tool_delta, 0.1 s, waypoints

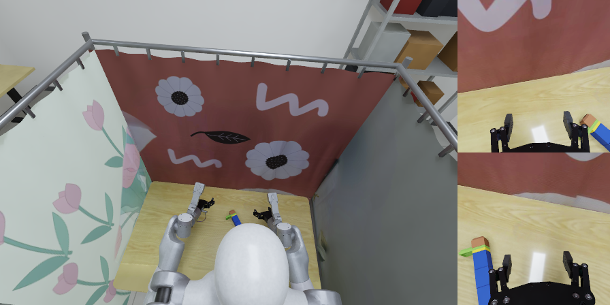R 212 1078 493, -18 66 73, 98 4 21, 71. L -91 1035 536, 24 56 79, 96 -3 -27, 71. Camera 1230, 2 77 63, 100 -3 0

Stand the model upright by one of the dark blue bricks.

R469412549508453484500
